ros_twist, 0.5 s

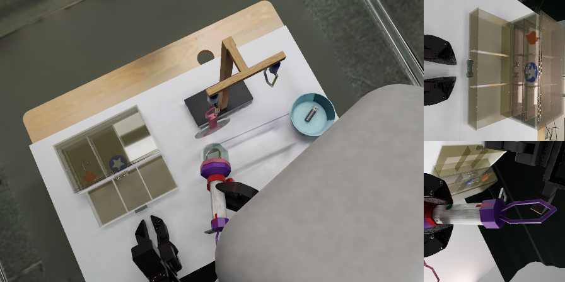R 189 32 164, 71 69 11, 22 -38 90, 30. L 203 224 24, 74 1 -67, 1 -100 0, 18. Camera 157 65 1023, 16 -8 -98, -44 -90 0

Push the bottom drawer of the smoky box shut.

right_twist: {linear: {x: 0.005, y: 0.009, z: -0.010}, angular: {x: 0.20, y: 0.45, z: -0.11}}
right_gripper: {position: 0.000}
left_twist: {linear: {x: 0.077, y: 0.004, z: 0.001}, angular: {x: 0.00, y: 0.00, z: 0.00}}
left_gripper: {position: 0.016}
